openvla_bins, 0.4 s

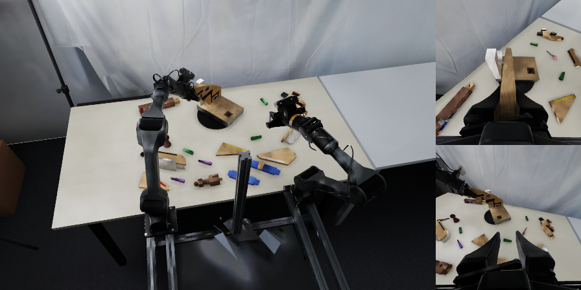R 230 -129 1203, -37 -35 86, 88 -42 22, 30. L -113 -236 1404, 44 3 90, 77 50 -39, 18. Camera 1146, 0 -63 -78

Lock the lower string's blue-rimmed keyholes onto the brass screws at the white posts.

127 128 128 128 128 127 78 128 128 128 128 128 128 9
